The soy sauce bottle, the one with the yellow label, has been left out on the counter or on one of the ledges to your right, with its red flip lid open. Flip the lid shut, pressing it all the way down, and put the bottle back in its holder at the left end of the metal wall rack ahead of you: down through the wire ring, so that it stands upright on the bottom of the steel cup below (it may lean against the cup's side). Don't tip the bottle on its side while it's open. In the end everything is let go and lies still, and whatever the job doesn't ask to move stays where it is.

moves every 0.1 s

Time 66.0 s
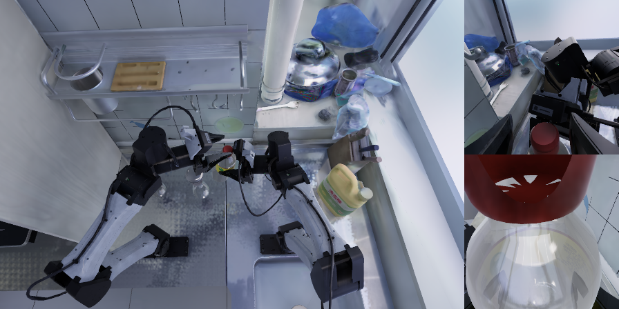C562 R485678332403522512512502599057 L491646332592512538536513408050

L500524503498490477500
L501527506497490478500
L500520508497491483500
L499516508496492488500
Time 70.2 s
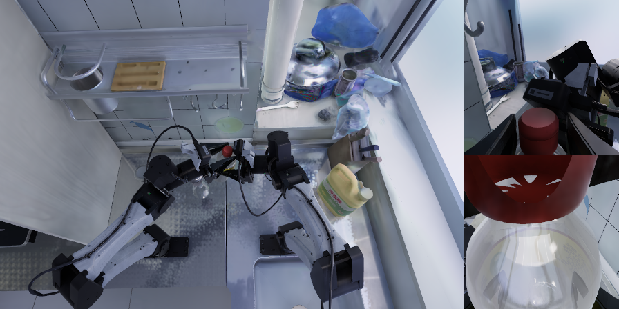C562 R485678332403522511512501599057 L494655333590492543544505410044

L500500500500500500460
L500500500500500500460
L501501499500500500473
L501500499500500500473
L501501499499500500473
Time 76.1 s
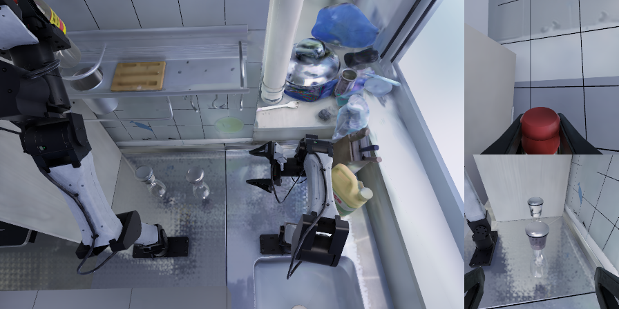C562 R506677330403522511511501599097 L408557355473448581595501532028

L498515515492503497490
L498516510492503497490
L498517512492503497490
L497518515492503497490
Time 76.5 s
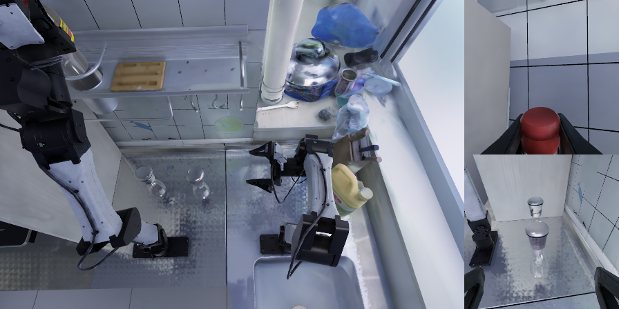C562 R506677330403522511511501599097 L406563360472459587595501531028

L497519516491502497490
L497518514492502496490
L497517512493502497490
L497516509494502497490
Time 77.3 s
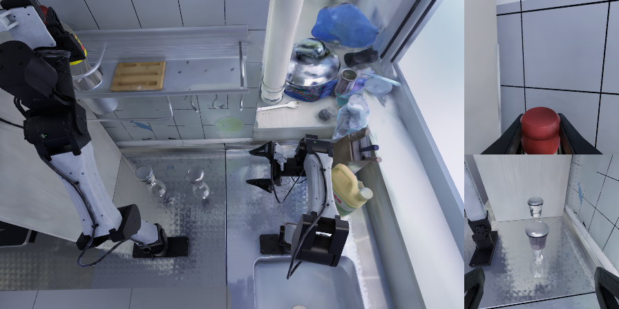C562 R506677330403522511511501599097 L404575367470476592595501531028

L497539512492502497490
L498534503496502497490
L500530497498502498490
L500525496
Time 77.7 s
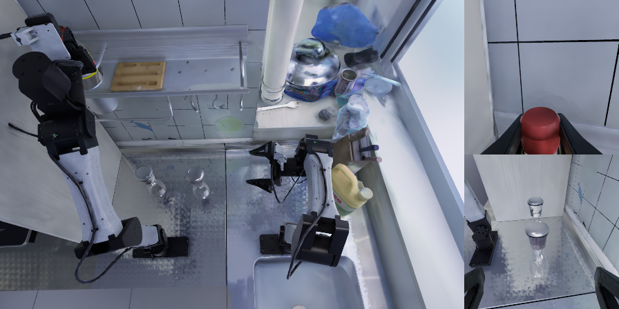C562 R506677330403522511511501599097 L402590372470485594595501530028

L500522497
L500518497
L501521499
L501519501497502499490
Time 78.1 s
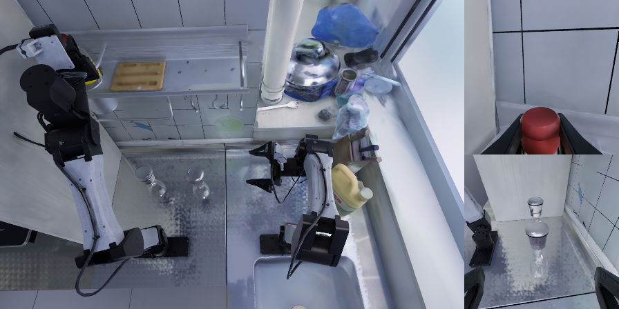C562 R506677330403522511511501599097 L402592370470482594595500531028

L501517503496502499490
L501516505495502499490
L501515505496502499490
L501515505496502499490
L501515505496502499490
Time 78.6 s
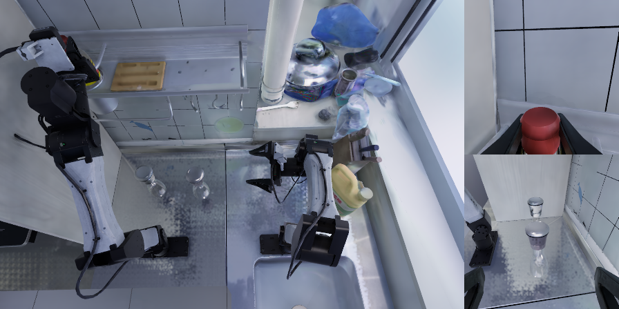C562 R506677330403522511511501599097 L402593369470482594595499531028

L501514506496502500490
L501513506496502500490
L501512507496501500490
L501510507496501500490
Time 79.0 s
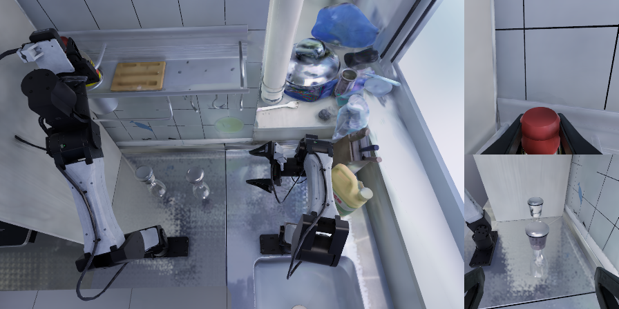C562 R506677330403522511511501599097 L402593369470482594595499530028

L501509507496501500490
L501509506497501500490
L501508506497501500490
L501508506497501500490
L501508506497501500490
L501508506497501500490
L501508506497501500490
L501507506497501500490
L500507506497501500490
L500507506497501500490
L501507506
L501507505
L501507505
L501506506497501500530
L501505506497501500530
L501502505498501500523
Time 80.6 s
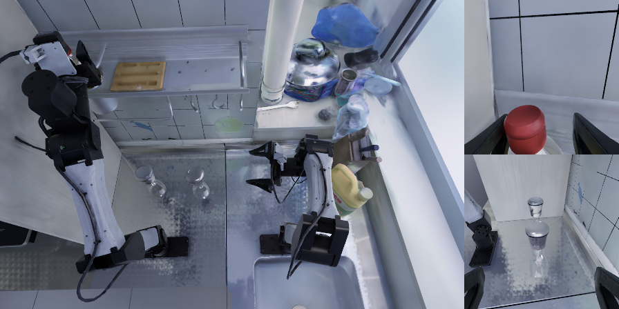C562 R506678330403522511511501599097 L403596369472486595596500529056

L499493503
L500489493503499500500
L502487484503498499500
L505486471501498499500
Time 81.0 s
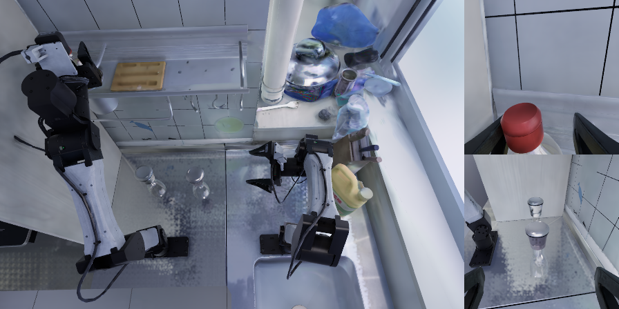C562 R506678330403522511511501599097 L404597368473489596596502528056

L507486461499498498500
L510481450498497497500
L512476442497497497500
L510470447501496497500
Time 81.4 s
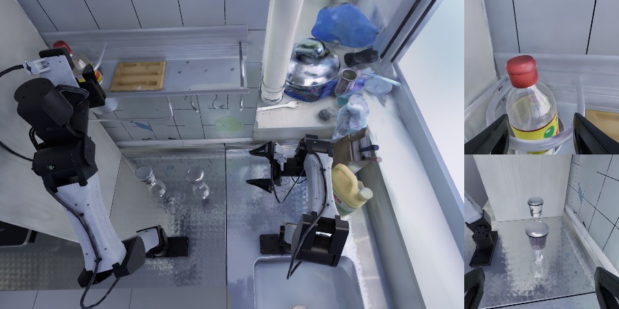C562 R506678330403522511511501599097 L407603358474507596596503526056

L507464454507496498500
L502462468512495499500
L498464476513495500500
L497466480513495500500
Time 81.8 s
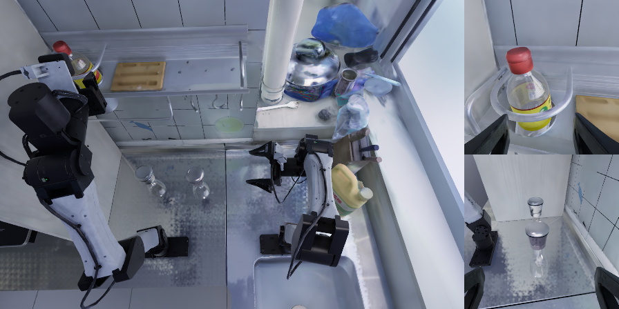C562 R506678330403522511511501599097 L410602352475513596597504524056

L496466480513495500500
L496465479513494500500
L497465479514495500500
L497470482512495499500
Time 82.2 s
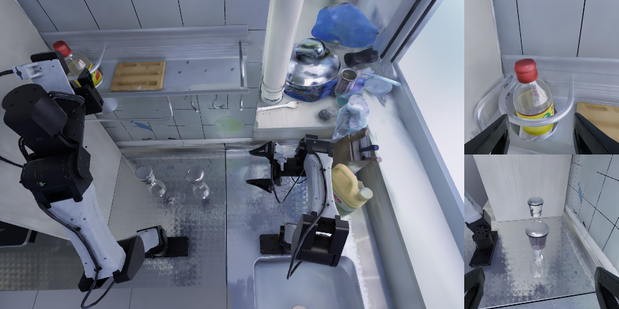C562 R506678330403522511511501599097 L410598350473509596596503526056

L498481487508497499500
L499489492505498499500
L500495497
L500498499
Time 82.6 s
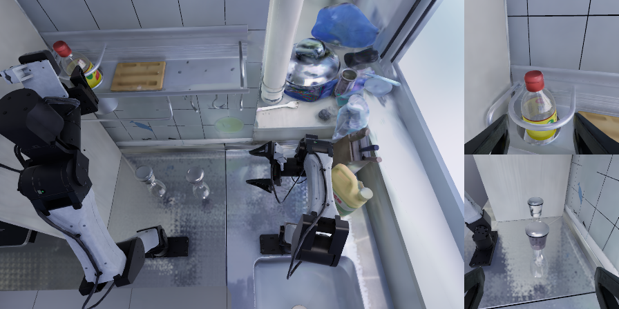C562 R506678330403522511511501599097 L409594346470502595596500530056

hold
hold
hold
hold
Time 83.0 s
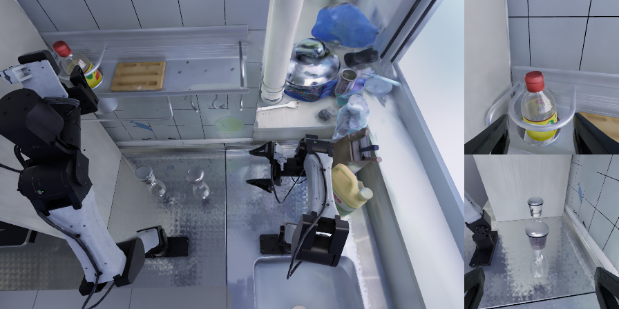C562 R506678330403522511511501599097 L409593346470502595595500530056

hold
hold
hold
hold
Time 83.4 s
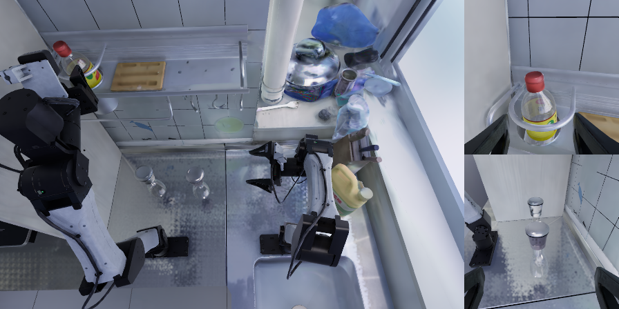C562 R506678330403522511511501599097 L409593346470502595595500530056

hold
hold
hold
hold
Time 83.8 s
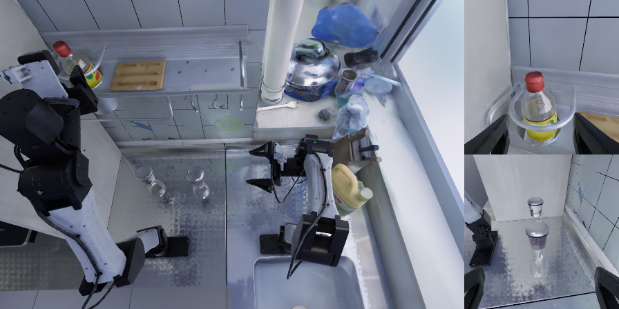C562 R506678330403522511511501599097 L409593346470502595595500530056

done
